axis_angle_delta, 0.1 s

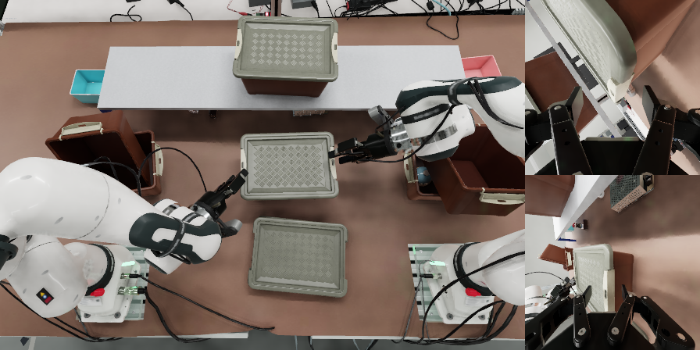R 316 -173 138, -2 78 -63, 0 -63 -78, 65. L 263 123 141, 77 -51 -37, -1 58 -81, 65. Camera -43 32 1036, 32 2 -95, 0 -100 -3

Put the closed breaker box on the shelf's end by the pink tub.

right position: 0.3 0.7 -1.1; rotation: -0.81 -0.41 -0.43 1.2; gripper: 6.4
left position: 0.7 -0.6 -1.1; rotation: 0.66 0.71 -0.26 0.6; gripper: 6.4
